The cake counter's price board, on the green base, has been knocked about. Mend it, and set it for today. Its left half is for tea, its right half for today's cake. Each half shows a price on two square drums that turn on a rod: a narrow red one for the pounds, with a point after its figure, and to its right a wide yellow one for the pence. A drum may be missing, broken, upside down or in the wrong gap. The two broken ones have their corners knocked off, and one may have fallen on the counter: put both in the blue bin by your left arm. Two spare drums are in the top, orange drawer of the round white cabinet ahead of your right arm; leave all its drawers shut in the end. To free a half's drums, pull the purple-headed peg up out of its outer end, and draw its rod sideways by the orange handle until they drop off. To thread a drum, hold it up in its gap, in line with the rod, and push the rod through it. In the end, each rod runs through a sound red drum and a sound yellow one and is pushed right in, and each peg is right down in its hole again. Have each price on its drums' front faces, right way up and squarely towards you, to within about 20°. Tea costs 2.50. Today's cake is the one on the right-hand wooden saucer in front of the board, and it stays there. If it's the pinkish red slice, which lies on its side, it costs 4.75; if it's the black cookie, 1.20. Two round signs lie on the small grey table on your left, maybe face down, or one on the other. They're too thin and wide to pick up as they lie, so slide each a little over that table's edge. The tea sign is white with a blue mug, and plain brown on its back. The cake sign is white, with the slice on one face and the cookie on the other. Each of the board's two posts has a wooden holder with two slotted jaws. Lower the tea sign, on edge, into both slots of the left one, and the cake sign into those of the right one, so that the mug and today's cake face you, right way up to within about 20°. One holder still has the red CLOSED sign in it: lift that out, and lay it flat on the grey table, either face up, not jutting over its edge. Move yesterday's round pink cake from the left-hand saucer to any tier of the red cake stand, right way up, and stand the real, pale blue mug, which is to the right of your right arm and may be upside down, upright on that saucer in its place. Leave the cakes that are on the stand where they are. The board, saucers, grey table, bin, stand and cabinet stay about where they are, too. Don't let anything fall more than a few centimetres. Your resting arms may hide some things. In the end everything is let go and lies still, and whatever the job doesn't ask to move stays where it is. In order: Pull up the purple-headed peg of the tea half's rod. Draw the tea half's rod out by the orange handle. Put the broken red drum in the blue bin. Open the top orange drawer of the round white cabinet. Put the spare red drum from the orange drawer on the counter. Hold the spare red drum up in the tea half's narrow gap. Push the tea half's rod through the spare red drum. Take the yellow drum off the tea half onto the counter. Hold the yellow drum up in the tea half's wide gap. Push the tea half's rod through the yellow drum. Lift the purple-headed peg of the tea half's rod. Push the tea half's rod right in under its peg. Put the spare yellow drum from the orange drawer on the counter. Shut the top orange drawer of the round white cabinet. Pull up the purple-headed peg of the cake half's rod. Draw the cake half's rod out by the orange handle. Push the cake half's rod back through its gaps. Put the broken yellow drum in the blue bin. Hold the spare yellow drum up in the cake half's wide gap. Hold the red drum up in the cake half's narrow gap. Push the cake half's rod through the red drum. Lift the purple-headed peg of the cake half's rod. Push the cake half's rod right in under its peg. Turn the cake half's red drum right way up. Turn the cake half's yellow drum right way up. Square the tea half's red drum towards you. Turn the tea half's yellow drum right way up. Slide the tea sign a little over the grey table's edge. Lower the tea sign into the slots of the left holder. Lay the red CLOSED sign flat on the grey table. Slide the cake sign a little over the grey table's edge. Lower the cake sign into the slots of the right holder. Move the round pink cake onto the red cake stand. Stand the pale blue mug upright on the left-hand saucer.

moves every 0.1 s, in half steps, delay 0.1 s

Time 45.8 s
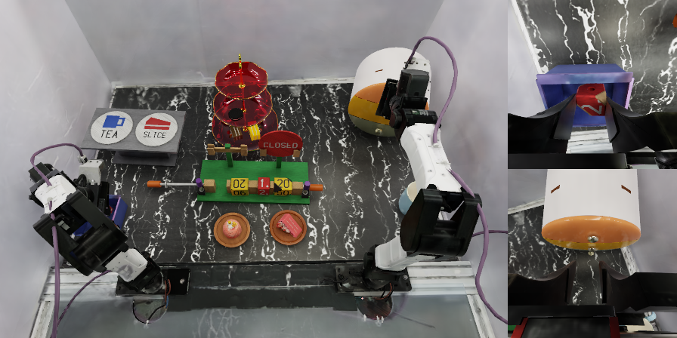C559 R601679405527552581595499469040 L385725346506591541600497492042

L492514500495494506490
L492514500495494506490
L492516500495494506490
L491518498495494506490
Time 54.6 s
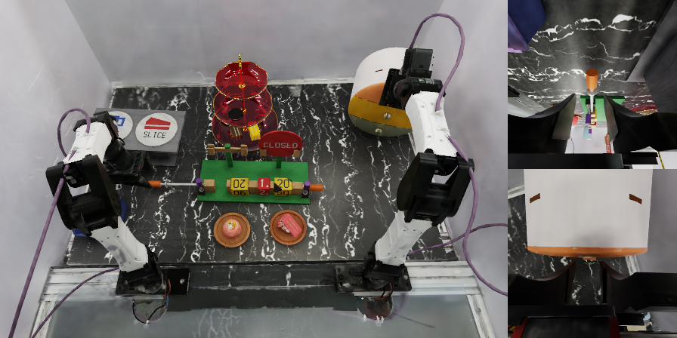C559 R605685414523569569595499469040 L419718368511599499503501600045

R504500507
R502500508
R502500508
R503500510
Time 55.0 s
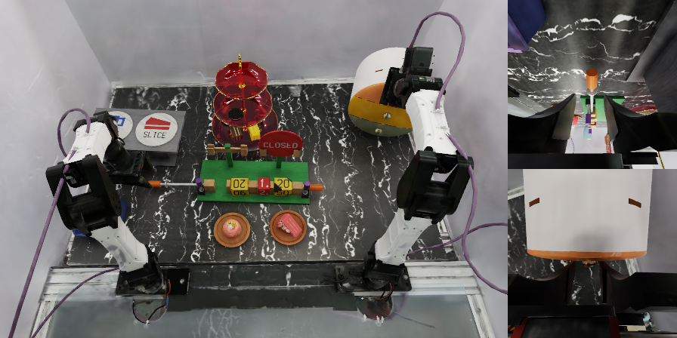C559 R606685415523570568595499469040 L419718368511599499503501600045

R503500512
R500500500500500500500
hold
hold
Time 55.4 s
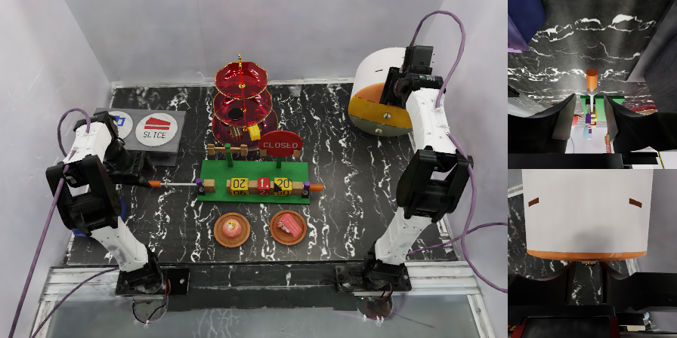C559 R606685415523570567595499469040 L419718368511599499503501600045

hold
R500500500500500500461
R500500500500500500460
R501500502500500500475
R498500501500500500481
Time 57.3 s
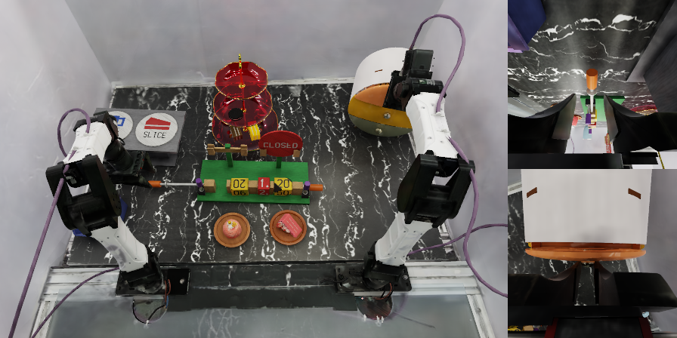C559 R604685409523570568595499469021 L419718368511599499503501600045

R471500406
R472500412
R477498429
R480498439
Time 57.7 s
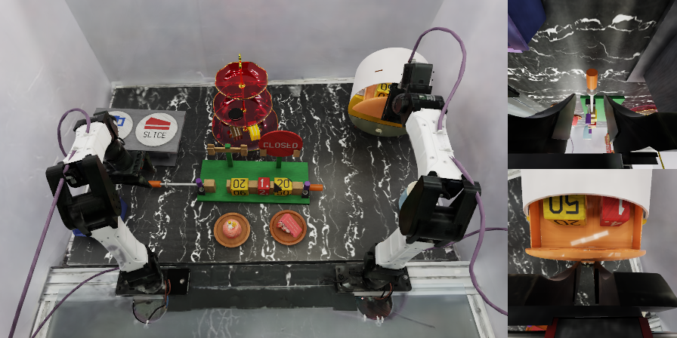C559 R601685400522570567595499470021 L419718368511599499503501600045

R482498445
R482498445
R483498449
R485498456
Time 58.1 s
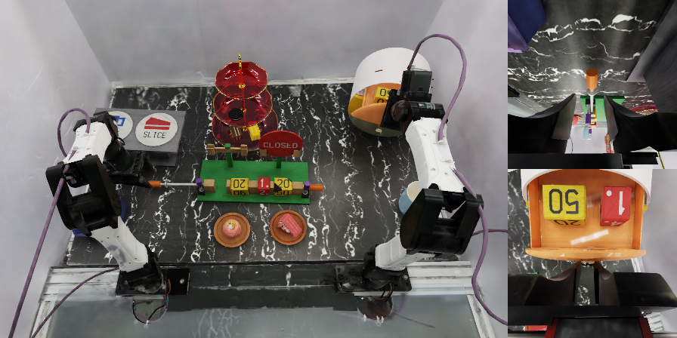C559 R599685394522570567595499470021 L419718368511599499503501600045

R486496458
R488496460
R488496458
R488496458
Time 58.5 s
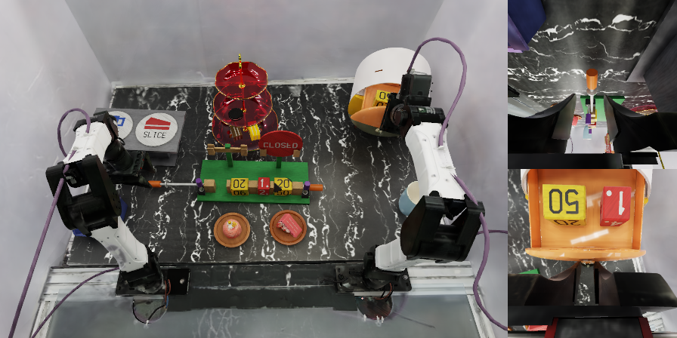C559 R598685392522571567595499470021 L419718368511599499503501600045

R489496462
R491496469
R492496473
R493496477
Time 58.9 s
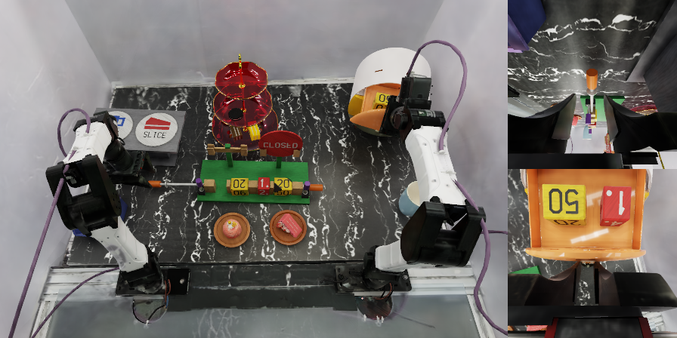C559 R598685389522571567595499470021 L419718368511599499503501600045

R493496477
R493496477
R494496481
R497496488
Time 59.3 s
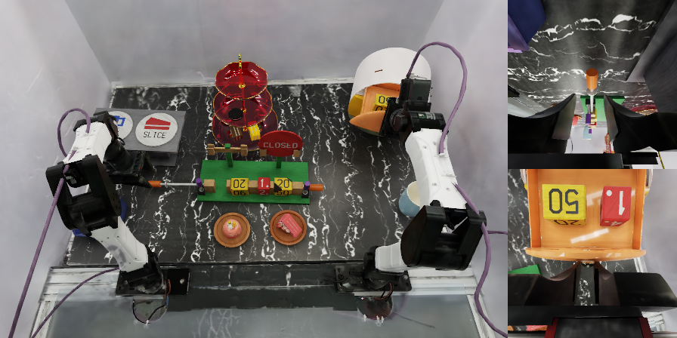C559 R597685387522571567595499470021 L419718368511599499503501600045

R499496498
R502496501
R503496503
R503496503
R503496503
R503496503
R503496503
R503496503
R503496503
R503496503
R503496503
R503496503
R503496503
R503496503
R503496503
R502496501
R501496502
R501496502502500499521
R501496502502500499521
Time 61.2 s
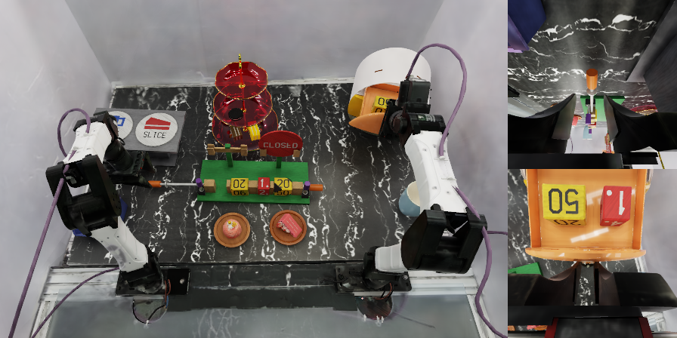C559 R596685386522571566595499469021 L419718368511599499503501600045

R502496501502500499519
R498504501
R496514499
R496516499495498504500
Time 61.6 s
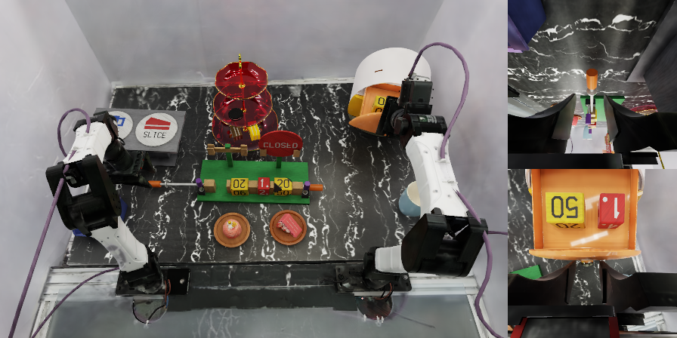C559 R597682387524568569595499468041 L419718368511599499503501600045

R496516499495498504500
R494492485495498504500
R492468471495498504500
R503454439495498504500
R514444411
R509444393494498502507
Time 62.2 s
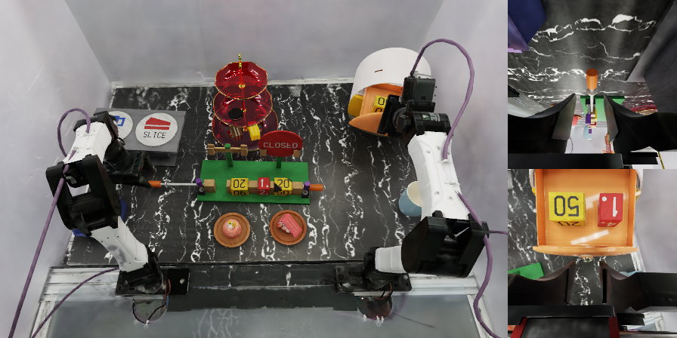C559 R598678382523569569595500468041 L419718368511599499503501600045

R494446393490496503507
R464450425485494504511
R448460450479494506506
R450476492473496508507
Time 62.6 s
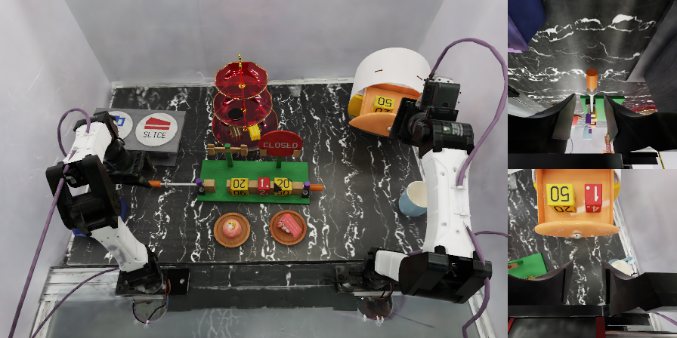C559 R596665372523568570595500469052 L419718368511599499503501600045

R464492521469500509500
R509520554465504508507
R540536572467506508505
R565544589469504509500
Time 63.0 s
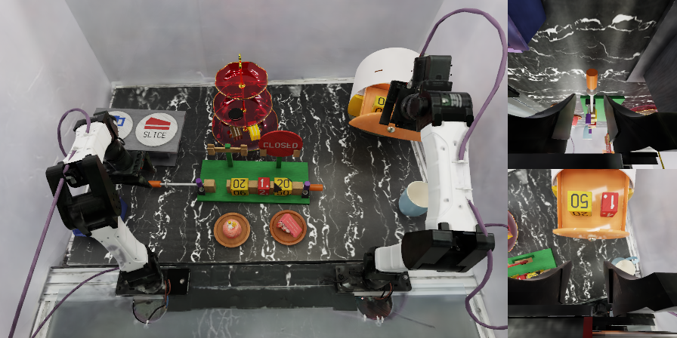C559 R594663381519576562595500470059 L419718368511599499503501600045

R582544597473500508500
R586544604476496509500
R584546605476492509500
R549536563479492508500
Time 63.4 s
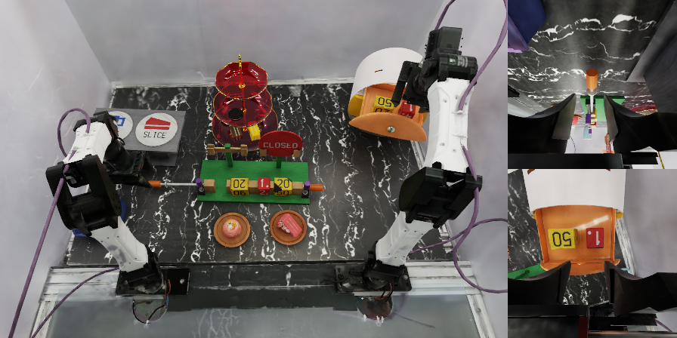C559 R610669401520581554594500465059 L419718368511599499503501600045

R518526518483490507500
R489518476483492507500
R485498471491492505500
R488494479495494504500
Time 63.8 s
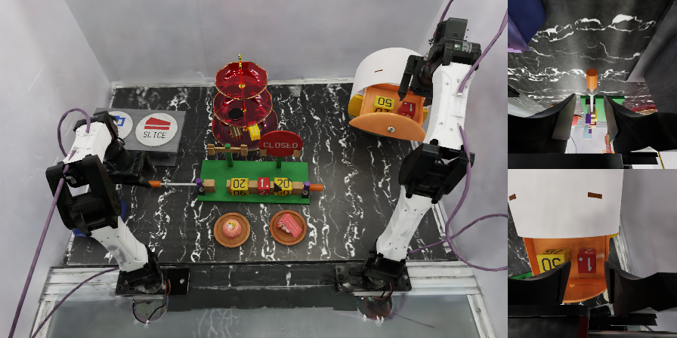C559 R614673406518585550594500467059 L419718368511599499503501600045

R489494482495494504500
R491494484496496501500
R493492490
R496496495
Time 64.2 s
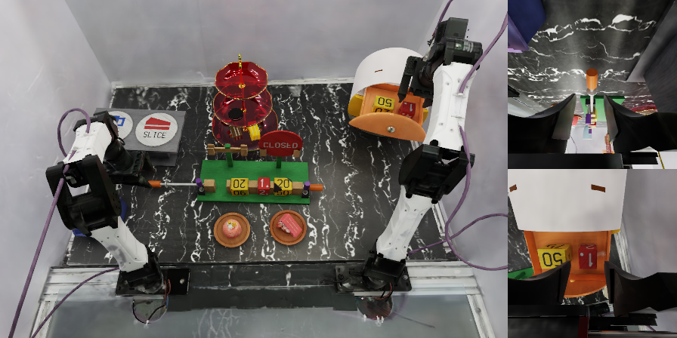C559 R613673404516586548595500469059 L419718368511599499503501600045

R499496496
R499496498
R500496500
R500496500
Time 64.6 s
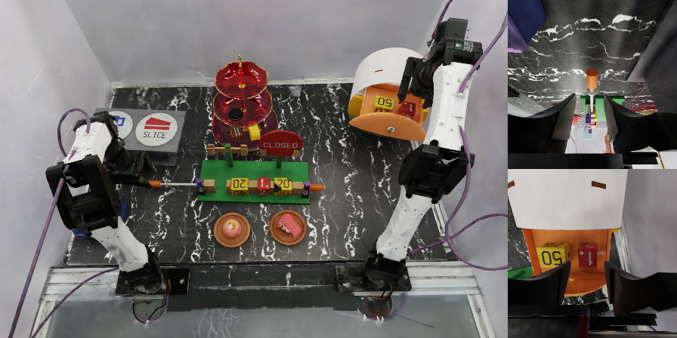C559 R612673404516586548595500469059 L419718368511599499503501600045

R502496499
hold
hold
hold
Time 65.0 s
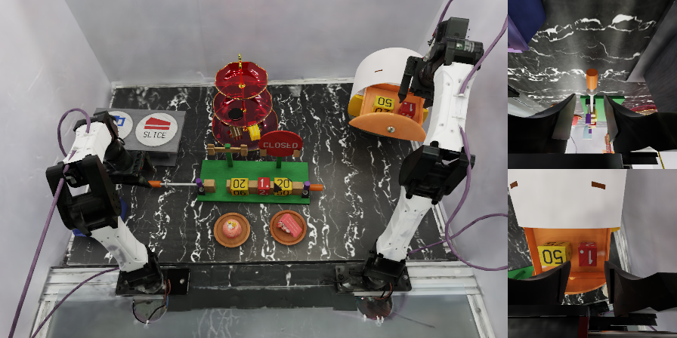C559 R612672403516586549595500469059 L419718368511599499503501600045

R501504502
R501504502
R501504502
R503504503
R501502504
R501500502
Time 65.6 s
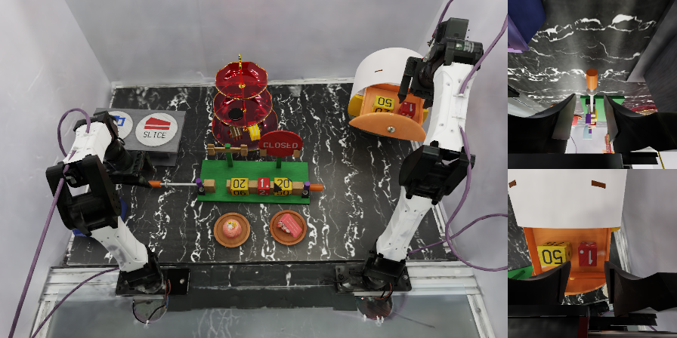C559 R612673403516586548595500469059 L419718368511599499503501600045

hold
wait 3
R498520501491500505500
R498536501485500506500
R498544501483500507500
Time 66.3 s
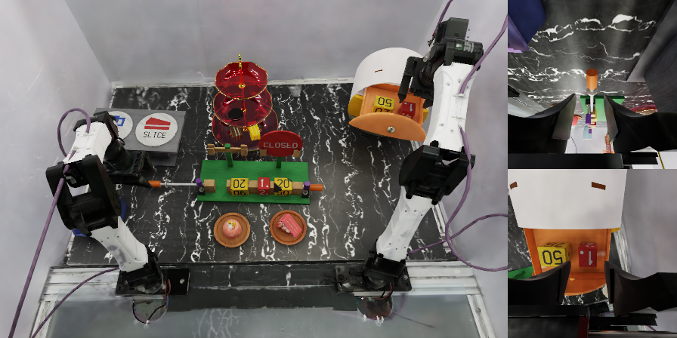C559 R612673403516586548595500469059 L419718368511599499503501600045

R497554503479500506500
R497558503479500506500
R498556501479500506500
R498548501483500507500
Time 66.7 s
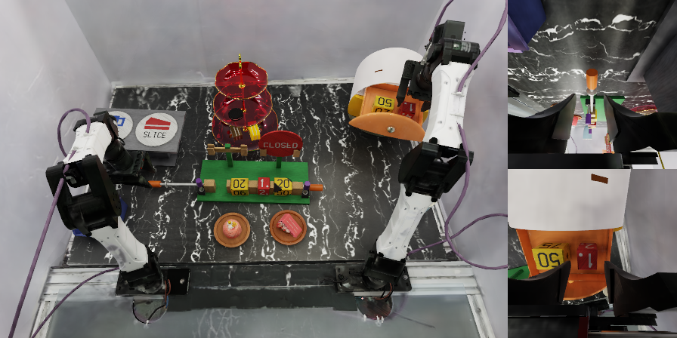C559 R612677404514589544595500469059 L419718368511599499503501600045

R496542499483500507500
R496544499485500504500
R498548499487500504500
R498548501488500503500
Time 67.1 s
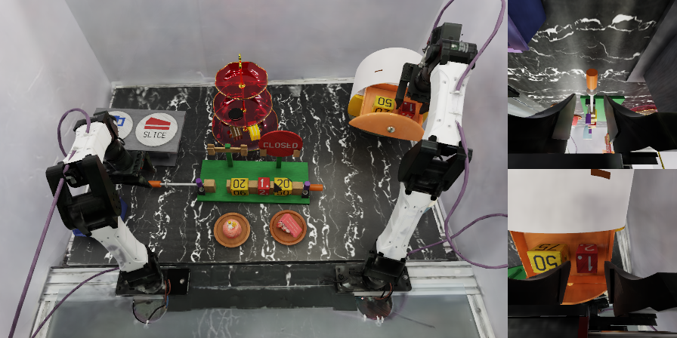C559 R612679403514590541595500469059 L419718368511599499503501600045

R496542501491500505500
R497522505
R498510507
R497508505
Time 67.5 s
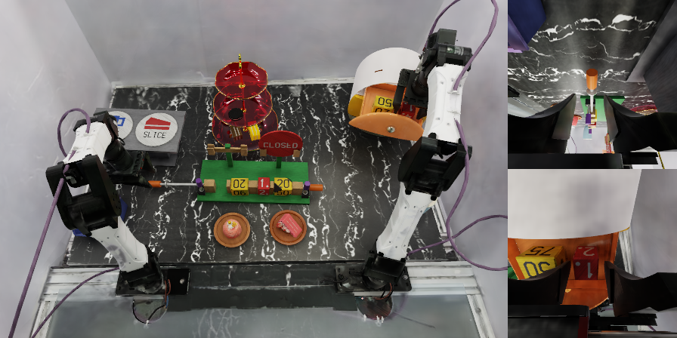C559 R612684403513592538595500469059 L419718368511599499503501600045

R497508503
R496508501496500501492
R496508501496500501492
R496508501496500501484
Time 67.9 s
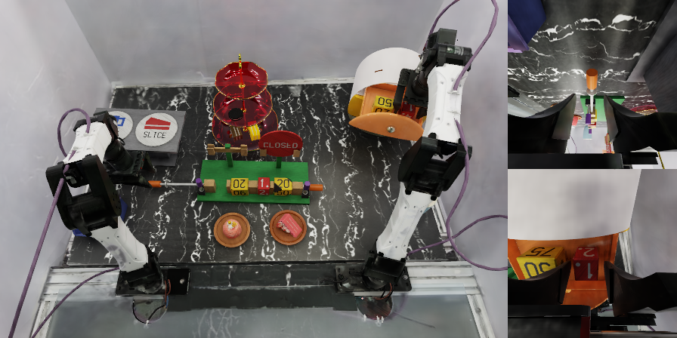C559 R612684403513592538595500469053 L419718368511599499503501600045

R498508501496500501484
R498508501496500501484
R498506501496500501484
R498506501498500501484
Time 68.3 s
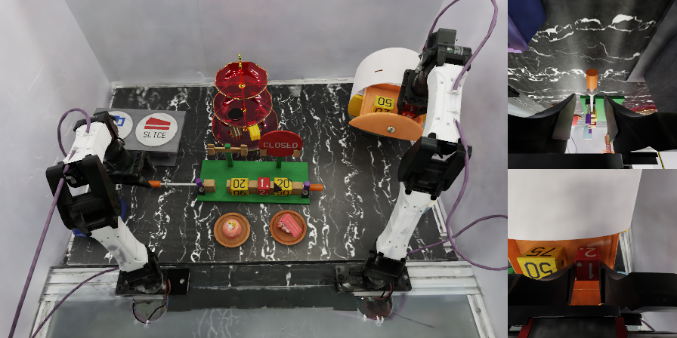C559 R612684403512592537595500469036 L419718368511599499503501600045

R500506500498500501492
R500506500498500501492
R498506501498500501492
R498506501
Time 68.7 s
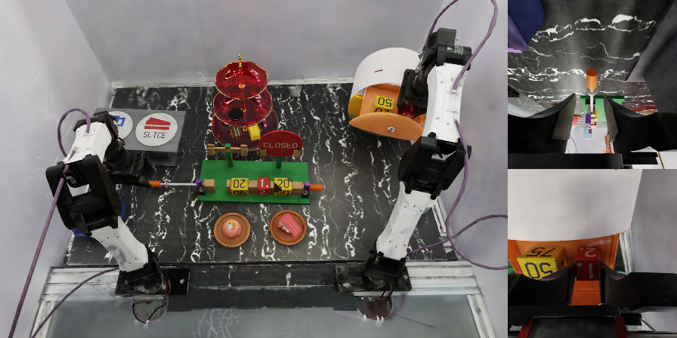C559 R612684403512592537595500469036 L419718368511599499503501600045

R500506500
R500506500
R500506500
R500506500
R500506500
R500506500
R500506500
R500506500
R500506500
R500504500
R500504500
R500484500
R500462500500500500490
R496434493510494497490
R492408479519490494490
R482382451526472490490
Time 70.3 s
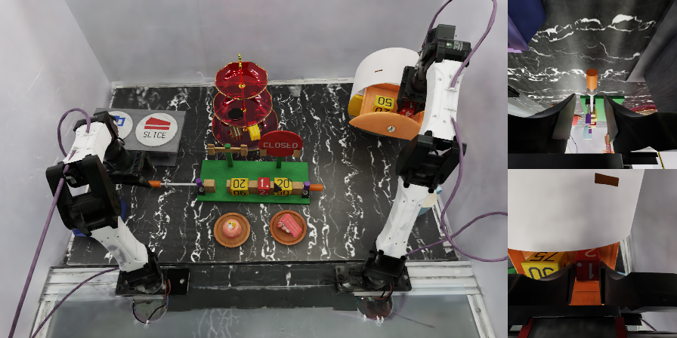C559 R612684405511593535595500470036 L419718368511599499503501600045

R476356438533456484490
R462346413536432481490
R452354399538414479490
R439398389531398477490
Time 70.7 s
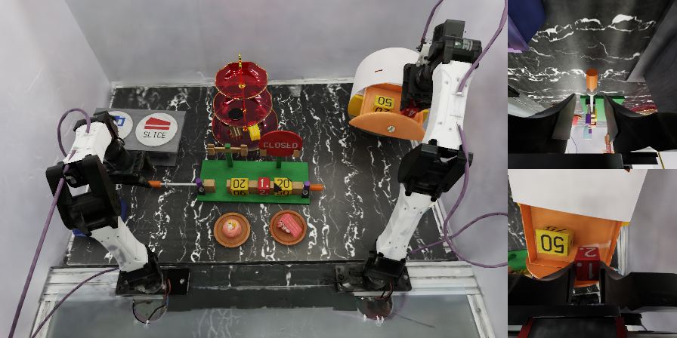C559 R607671395505589545600498493036 L419718368511599499503501600045

R430432393528388475490
R419474392524384474490
R410496397524380474490
R404512405526378474490
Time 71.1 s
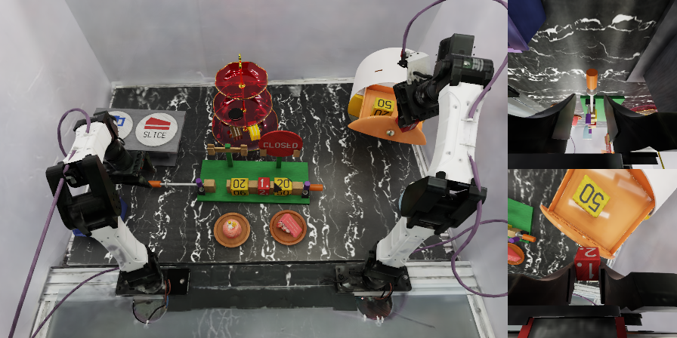C559 R596669377487588545590491542036 L419718368511599499503501600045

R402516412531376477490
R403520416533378478490
R405524415531378478490
R408530419532380480490
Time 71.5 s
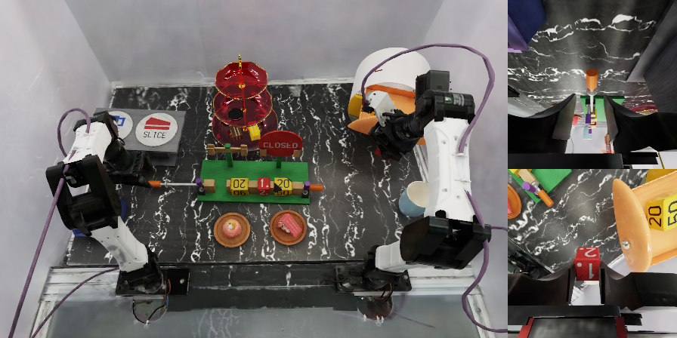C559 R581678361470589536551483584036 L419718368511599499503501600045

R410540420530382481490
R419560423525392485490
R426572430523400487490
R435588442522420491490
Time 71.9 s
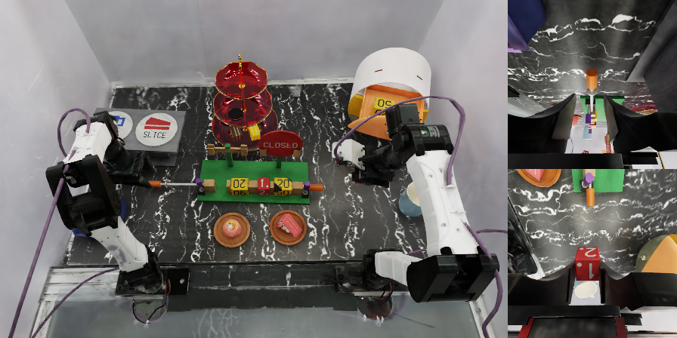C559 R568690347462590519498478598036 L419718368511599499503501600045

R442602452521436494490
R450608463518458497490
R455608474516476497490
R466598489507490496490
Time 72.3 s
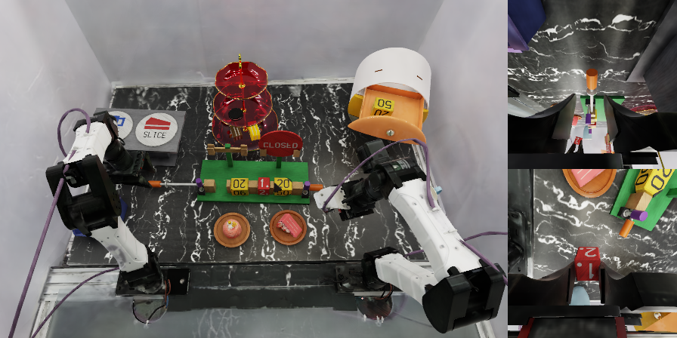C559 R560710335462592506467480592036 L419718368511599499503501600045

R471590500498500494490
R481572514487506491490
R488564516480506487490
R494546516480506487490
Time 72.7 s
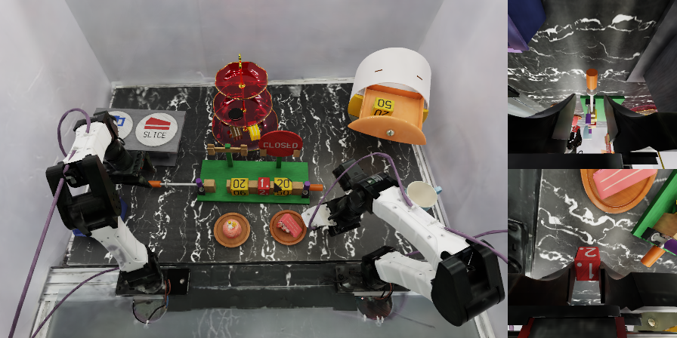C559 R557725333469595494464494593036 L419718368511599499503501600045

R496532514483504490490
R496508514495504497490
R492492517
R494494516507502504490
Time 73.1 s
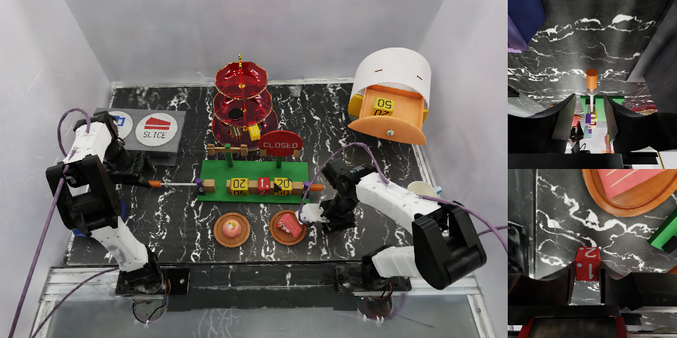C559 R557730332474595484466506594036 L419718368511599499503501600045

R494494516507500504490
R494494516507500504490
R494494516507500504490
R494494516507500504490
R494494516507500504490
R494494516507500504528
R494494516507500504528
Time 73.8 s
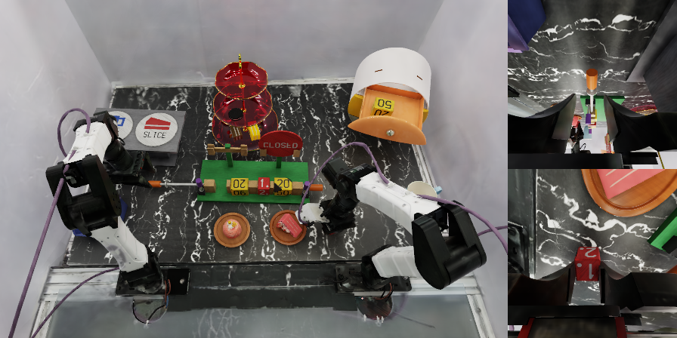C559 R557730333474595484466506594040 L419718368511599499503501600045

R494492514507500504523
R496490509507500504500
R499490504
R499490502
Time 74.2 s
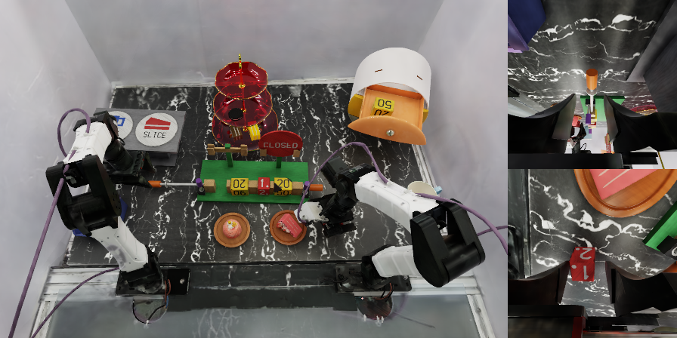C559 R556731334473595486466504594063 L419718368511599499503501600045

R500492500
R497464505524500512500
R496436509546500522500
R496418509561508530500
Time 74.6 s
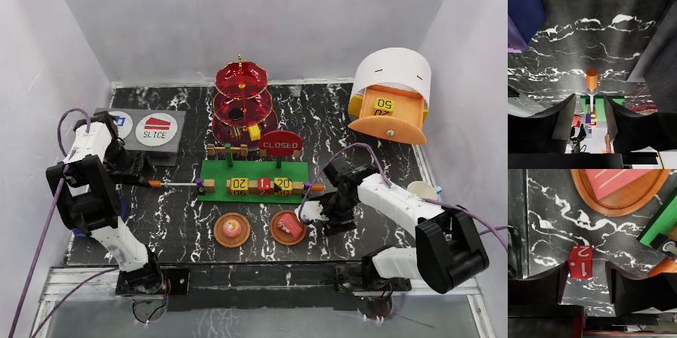C559 R555725336468595498466491593063 L419718368511599499503501600045

R501420502561514530500
R503450497538534524500
R506474498519550522500
R505500503495570520500
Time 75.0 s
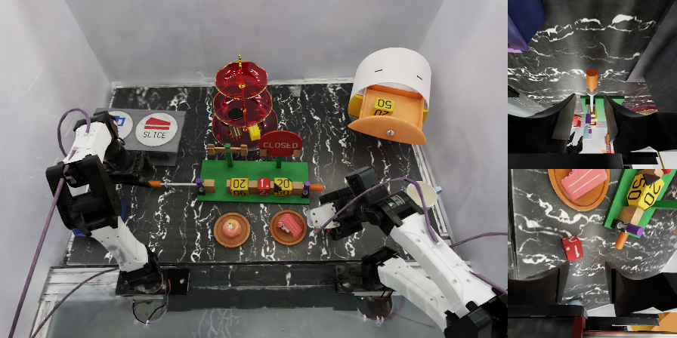C559 R555711336454583531479455587063 L419718368511599499503501600045

R507514508481586520500
R506522513471600521500
R506524515467610522500
R506526515467614524500
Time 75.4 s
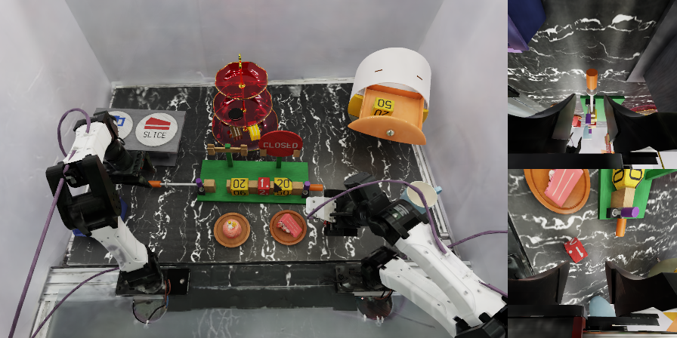C559 R556713336461584539518466592063 L419718368511599499503501600045

R504522515468616526500
R503514518472618527500
R499510517472616527500
R495506520474616526500
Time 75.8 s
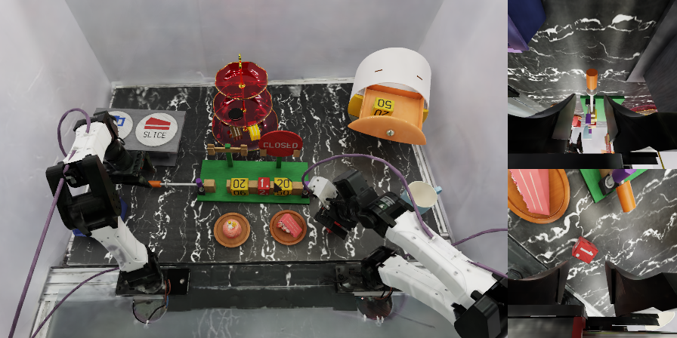C559 R558718335475589538565486575063 L419718368511599499503501600045

R494502523476616526500
R494498523485586521500
R497496520494558514500
R497492518502532508500
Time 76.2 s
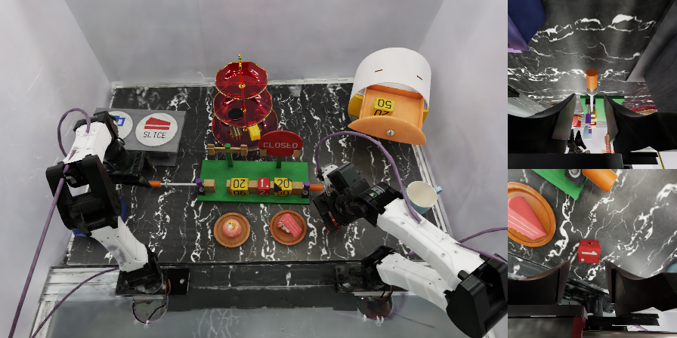C559 R557719335484592536591500542063 L419718368511599499503501600045

R497492518503518503500
R499492517504512501500
R499492517504508501500
R500494515504506499500
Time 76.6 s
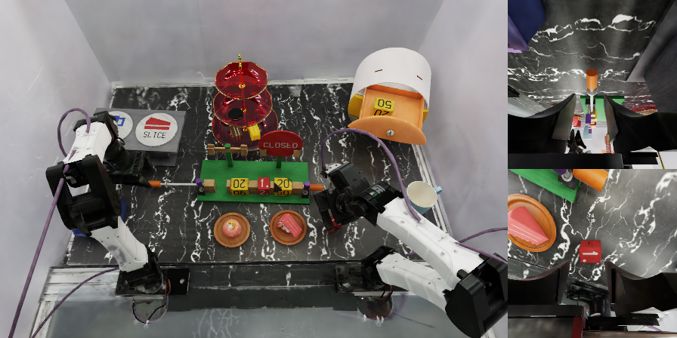C559 R557719336484592537593501536063 L419718368511599499503501600045

R500496513
R499498511
R498498507
R499498504
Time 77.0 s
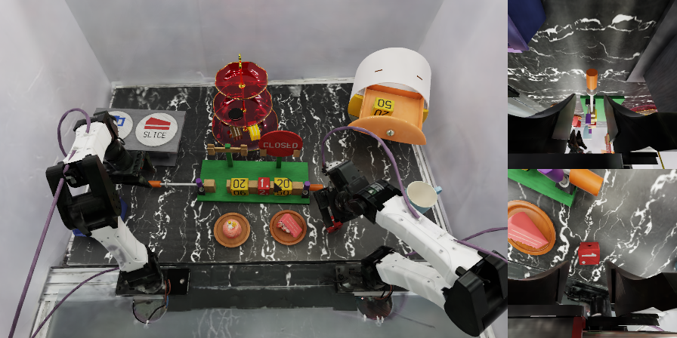C559 R557719337486591538594500534063 L419718368511599499503501600045

hold
hold
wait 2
R503520495500494500500
R504536491500490500500
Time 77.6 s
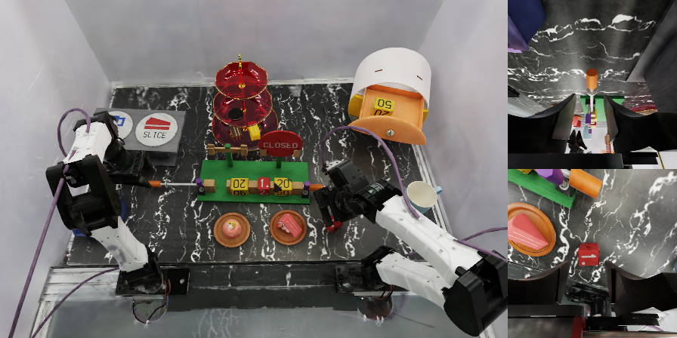C559 R557718338486591539594500534063 L419718368511599499503501600045

R505544488498490499500
R505552482495490497500
R502548485496492499500
R500546487496492501500
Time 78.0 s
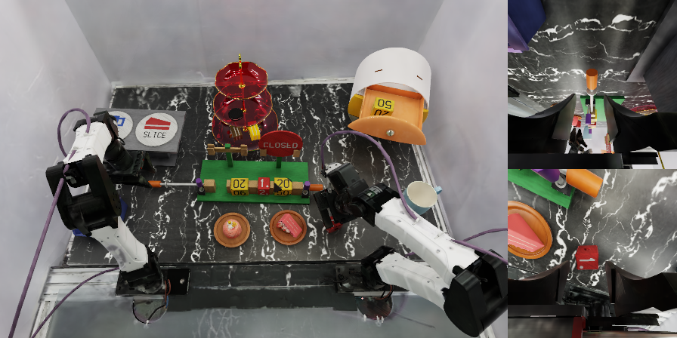C559 R557723338485591539593499536063 L419718368511599499503501600045

R502544487496494499500
R502540487496494499500
R502538485496494499500
R502540485494494500500
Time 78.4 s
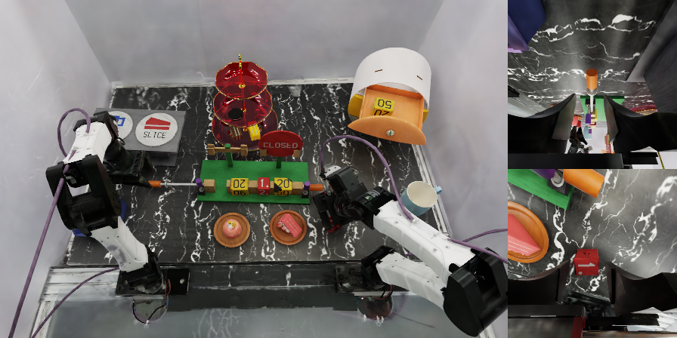C559 R557726338485590540593499536063 L419718368511599499503501600045

R503540482493494498500
R503536482493494498500
R503530482493496498500
R503524482493494498500
